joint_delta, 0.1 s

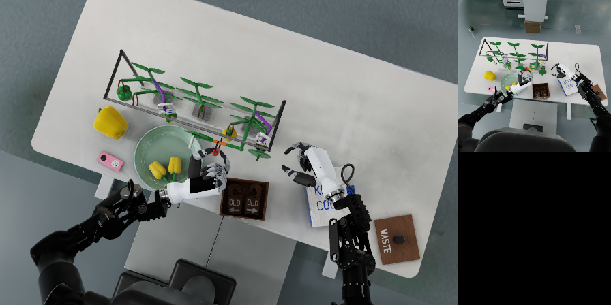R joints 44 -22 38 53 -76 15 16, 489 -93 143, -12 96 -24, 99 13 0, 31, tips -27 116 186, -32 171 207, -38 125 157, -59 130 148, -79 136 140. L joints -14 16 -49 -86 -88 6 28, 439 81 234, 97 -2 23, 0 -99 -10, 13, tips 10 121 196, 12 169 202, 23 127 151, 45 133 146, 66 138 140. Camera 279 -9 1560, 12 5 -99, 35 -94 0

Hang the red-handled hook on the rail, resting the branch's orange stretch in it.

R500500500500500500500507t500500500i500500500 L500514492481501498502487t500500500i500500500
